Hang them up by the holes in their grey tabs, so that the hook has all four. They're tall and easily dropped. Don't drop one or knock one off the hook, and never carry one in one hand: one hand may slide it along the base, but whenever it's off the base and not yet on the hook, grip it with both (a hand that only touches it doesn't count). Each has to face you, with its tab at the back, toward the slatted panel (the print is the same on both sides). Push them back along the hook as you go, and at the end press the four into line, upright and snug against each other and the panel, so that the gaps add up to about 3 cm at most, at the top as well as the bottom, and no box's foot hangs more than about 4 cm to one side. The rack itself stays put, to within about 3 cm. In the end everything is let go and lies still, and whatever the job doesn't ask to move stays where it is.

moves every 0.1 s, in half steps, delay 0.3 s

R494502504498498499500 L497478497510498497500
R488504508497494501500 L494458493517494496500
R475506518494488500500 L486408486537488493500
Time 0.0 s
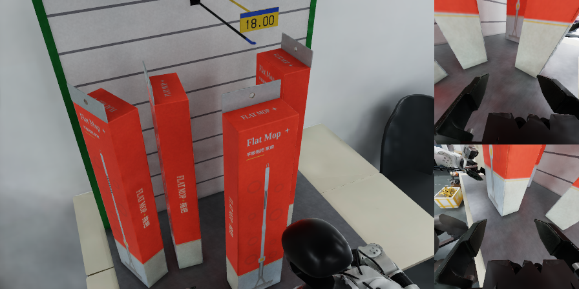C537 R566749427405528512510490599082e623732378 L488758410543523587590497456082e497743333

R469506524491482501500 L481372482551484490500
R465504527489480500500 L477350478560480490500
R465504523487480501500 L478342474563480488500
R462506519485480500500 L478340470564480491500
R458508518486480499500 L480340468565480489500
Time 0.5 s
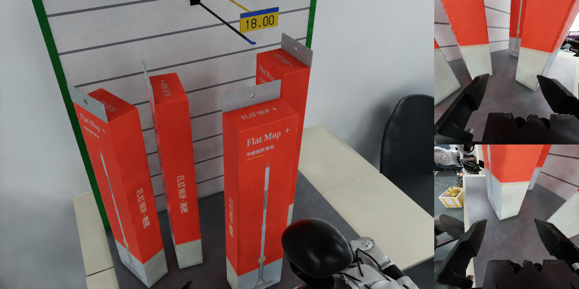C537 R561748431404527504502491600082e621734386 L486744407538502593593501462082e499743331

R459508516487480499500 L481342467562480490500
R459508516490480498500 L481344467561482488500
R471510512492484499500 L479348466561482488500
R481506510494490498500 L478354468561482488500
R491504505496494499500e497488518 L478356468559482487500
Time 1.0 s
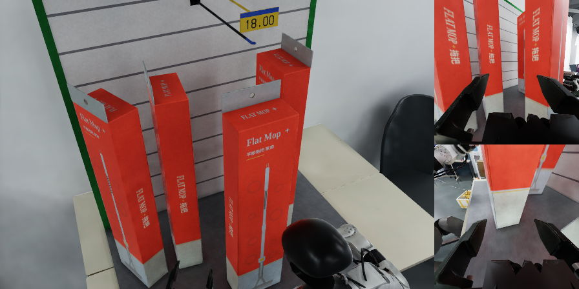C537 R552748436404525487486499599082e614735399 L481710402521456587598508480082e502745332

R495500502e504486512 L477358467559480487500
R497496501 L478364470555482487500
R495492502 L477372471552482488500
R498492506 L483406483535488493500
R498492506 L486440492522492494500
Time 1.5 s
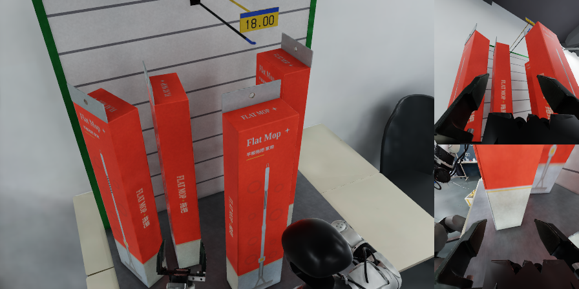C537 R549750436406526479479503598082e611734405 L476677395505419559600505498082e496747344

R499494504 L487478506507496494500
R499496502 L493492508
L496502509
L499502508
L501502509
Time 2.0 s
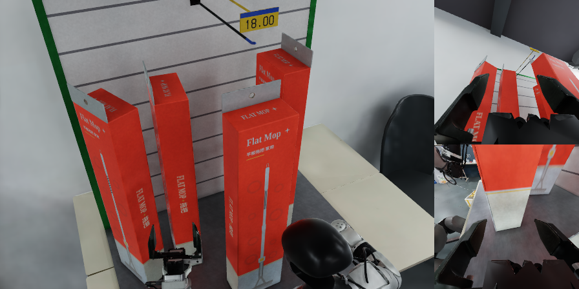C537 R548750437406526479479503598082e611734405 L474660390497407538600500506082e488743356

L499502508
L500500506
L500500504
hold
hold
